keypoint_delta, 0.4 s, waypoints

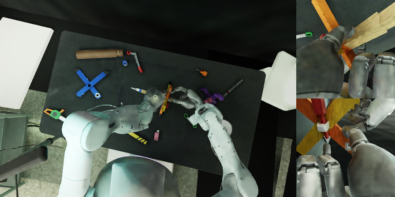R 118 1174 61, -97 24 4, -21 -71 -67, 39, tips -52 -72 200, -49 -120 200, -27 -79 96, -7 -82 91, 12 -87 82. L 53 1195 56, 5 99 14, 36 -15 92, 14, tips -46 84 191, -50 113 194, -26 78 96, -7 82 92, 11 86 82. Camera 1287, 0 100 4, 100 0 0

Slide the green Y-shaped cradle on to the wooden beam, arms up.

R494498501504505508500501501t500500500i500501500 L498501500498502487508498513t500500500i500500500m500500500r500500500
